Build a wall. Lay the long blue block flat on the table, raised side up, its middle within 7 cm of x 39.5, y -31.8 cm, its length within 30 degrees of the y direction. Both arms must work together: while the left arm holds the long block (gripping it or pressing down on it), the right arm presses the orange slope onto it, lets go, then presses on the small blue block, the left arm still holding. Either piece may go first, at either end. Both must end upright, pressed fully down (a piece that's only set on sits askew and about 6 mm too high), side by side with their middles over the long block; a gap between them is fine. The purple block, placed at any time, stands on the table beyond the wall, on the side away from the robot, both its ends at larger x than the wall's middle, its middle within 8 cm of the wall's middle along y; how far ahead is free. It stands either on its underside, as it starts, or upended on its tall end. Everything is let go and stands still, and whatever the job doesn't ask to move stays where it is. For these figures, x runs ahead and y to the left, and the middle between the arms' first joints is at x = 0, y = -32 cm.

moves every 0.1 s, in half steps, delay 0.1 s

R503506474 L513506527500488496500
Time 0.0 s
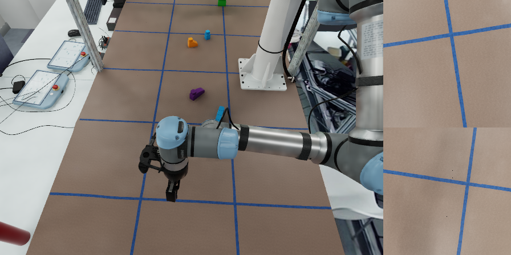C556 R499694717489599503492496600088 L489693322500600497520503598088

R505512447500498498500 L525514552499478492500
R510522401500494498500 L546524600500458484495
R515530364500492496500 L564534639500442478495
R518538333500490496494 L579542667501430474492
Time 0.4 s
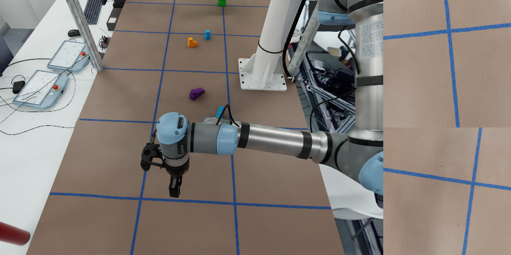C556 R500695710490599503491496599088 L493695330504600497509503600087

R520542317497490494494 L586546685503422470490
R521542307497490494491 L591548694507420469494
R521544305497490494490 L594548698509418467494
R521544301498488496491 L594548700513418469494
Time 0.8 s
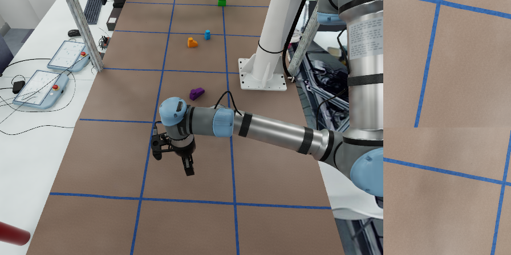C556 R502701688492600502487497599082 L503701352517599502477501597078

R521542299500488496495 L594548702515416468500
R521544299500488496493 L591546694517420470494
R521544299500488496495 L588544686517424472495
R523544299499490494494 L581540673518430476495
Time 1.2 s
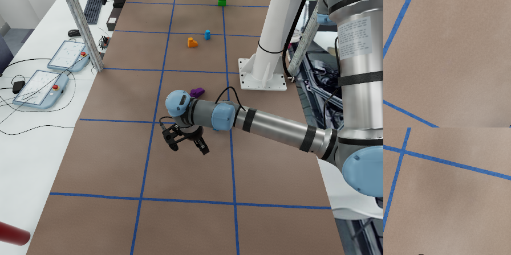C556 R504705667494600501482498598077 L512707373525596514449500586074

R523544299497490494495 L576536659518436478495
R523544299497490494494 L570534646518440480500
R523544299497488494495 L567532634518444482500
R523544299500488496494 L565530628519446484500
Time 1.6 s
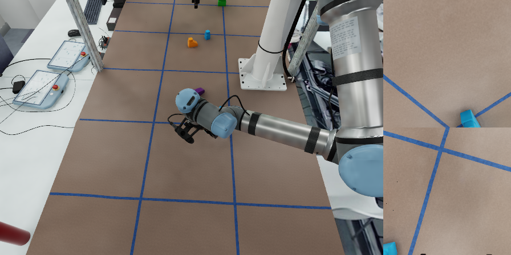C556 R507711643496600501478499597072 L521711393527592529427500569069

R523542299500488496495 L562530625521448486500
R523544301500488496493 L563530629521446486495
R523544301500490496495 L563532635523444488495
R519540325500490496495 L559528627521448488493
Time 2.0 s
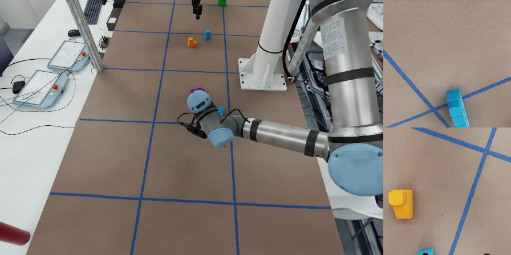C556 R509716619498600500473499596067 L528715408524588541414500551069

R518534350500492496500 L554524617521452490490
R512524394500494496500 L538516585515466492500
R508516433 L526510556512476495500
R504508463 L513504531506486497500
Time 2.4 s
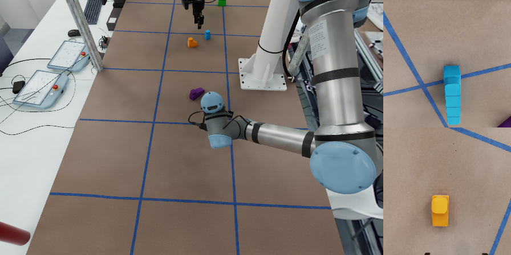C556 R511720601500600500469500595063 L534718422518583552406500533060

R502504482 L506502516504494500500
R501502492 L503502506
R502502496
hold
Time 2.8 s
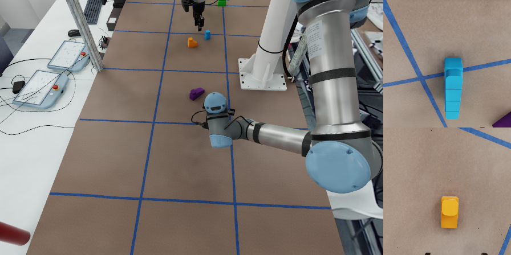C556 R512721598500600500469500595062 L535719425517582555404500530059

hold
hold
hold
R483522490500502502500 L497528494
R466542479 L493556491500498498500
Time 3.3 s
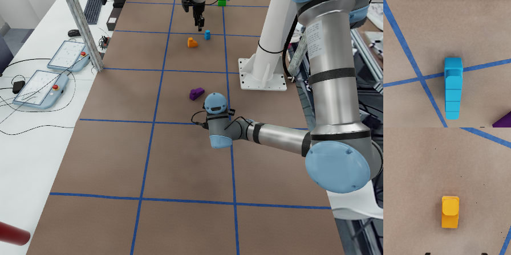C556 R512721597500600500469500595062 L535719425517582555404500530059

R451562473 L491578487
R445574467500504502500 L491590487
R453576472 L493588491
R464574477 L495580492
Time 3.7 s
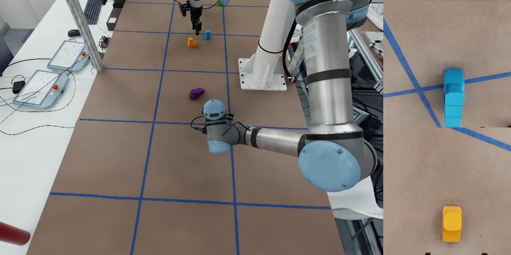C556 R506729594500600500470500595062 L534729423517582555404500529059

R477568486 L496570496
R487562491 L498562500
R493558495 L498556502
R496556498 L498552502
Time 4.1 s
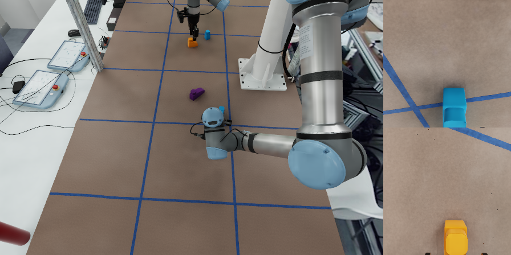C556 R503737593499600500471500596062 L534737422517582555404500529059

R498552498500500500495 L498550502
R498550498500500500495 L498546502
R500540498500500500490 L500538502500500500493
R500532498500500500490 L500530502500500500493
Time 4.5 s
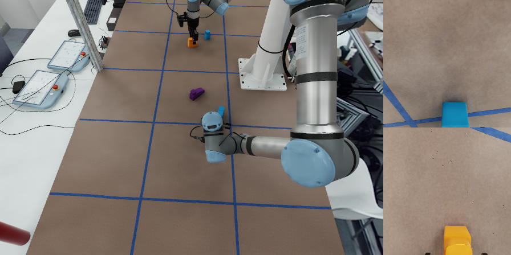C556 R503743592500600500471499596060 L534743422517582555404501529059

R500520500500500500492 L500520502500500500493
R500512500500500500495 L500512502
R500506500 L498506504
L498502504
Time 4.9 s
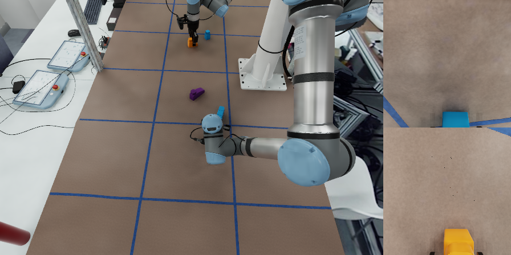C556 R503746592500600501471499596052 L534745422517582555404501529052

hold
hold
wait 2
R498500500500500500460 L500500500500500500460
R498500500500500500460 L500500500500500500460
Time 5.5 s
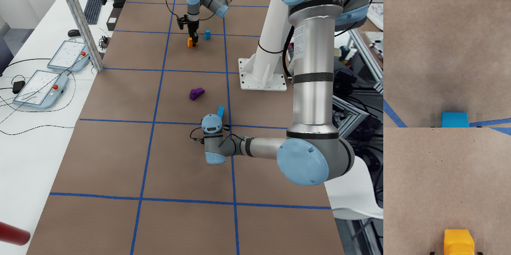C556 R503746592500600501471499596052 L534746423517582555404501529052

R500500500500500500460 L500500500500500500460
hold
R500500500500500500460 L500500500500500500464
R500500500500500500471 L500500500500500500468
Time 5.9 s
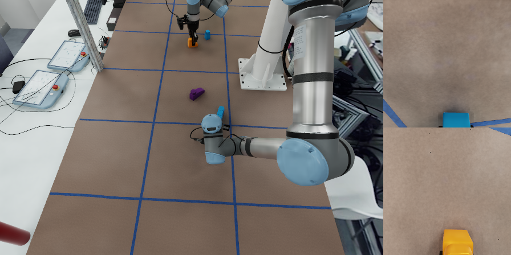C556 R503746592500600500471499596028 L534746423517582555404501529032

R500496502500500500473 L500470500500500500468
R500496502500500500473 L500440500500500500468
R500480502500500500473 L496394518500496500490
R500464502 L489358535500492500490
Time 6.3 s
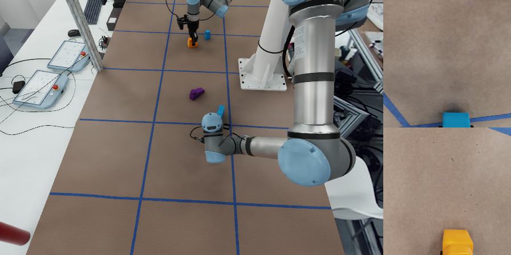C556 R503746592499600500471500596028 L534742423517582555404501528032

R500436502 L478370585500484500490
R498412502 L468392628500476500490
R499396494500508500490 L460430665500470500490
R501388488500514500490 L452460690500466500490
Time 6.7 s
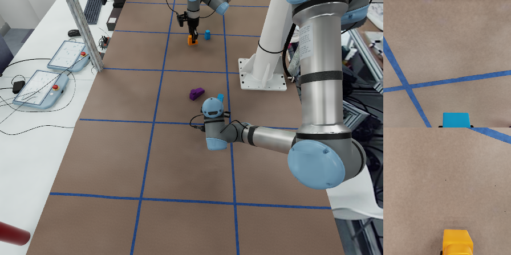C556 R503739592499600500471500596028 L532728432514582556403501523032

R501398468500528500490 L450480706500464500490
R501410452500542500490 L448492712500462500490
R502436438500552500490 L448498714500462500490
R501456430500560500490 L449500716500462500490
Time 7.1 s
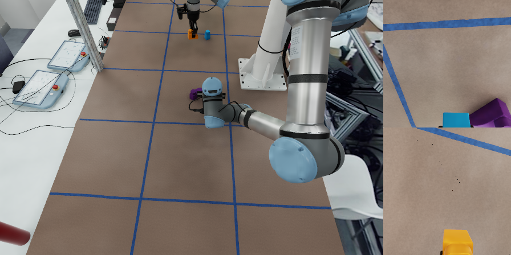C556 R503728589500600500481499598028 L525725455505582557400501508032

R503474425500564500490 L449502716500462500490
R502484421500564500490 L449502716500462500490
R502492421500566500490 L448504714500462500490
R502496421500566500490 L448510710500462500490
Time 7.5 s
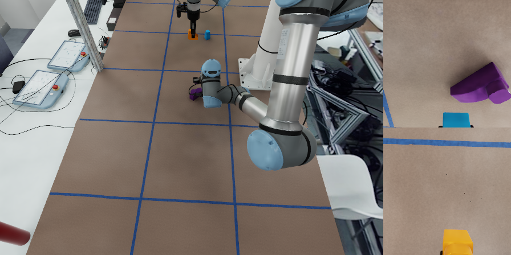C556 R504723580500600500506500600028 L519725481496582557400501493032

R502498421500566500490 L453526695500466500490
R504498421500566500490 L455544681500470500490
R504498421500566500490 L465572640500478500490
R504498421500566500490 L474596605500486500490
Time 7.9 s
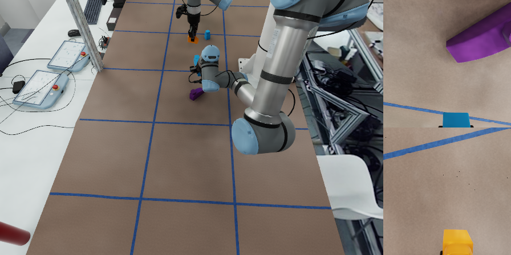C556 R504723570500600500533500594028 L513728505488582556402501478032

R504498421500566500490 L484598566500492500490
R502498421500566500490 L492594539
R502498419500566500490 L496576520
R502498419500564500490 L499560510
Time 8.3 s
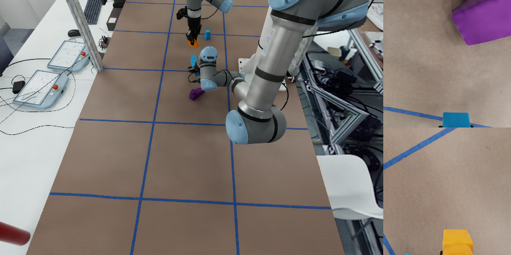C556 R504723559500600500561500580028 L510740515486582555404501474032

R502498419500564498490 L500540504
R504498421500564498490 L500528502
R504498421500566498490 L500516500
R504498421500566500490 L500510500
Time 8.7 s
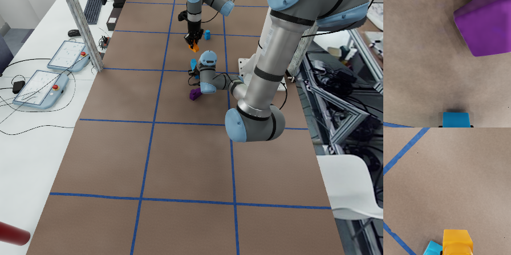C556 R504722550500600500580500561028 L510745516485582555404501473032

R506506415502566500490 L500506500
R507512407502564500490
R513528402502552500490
R516540398500542500490
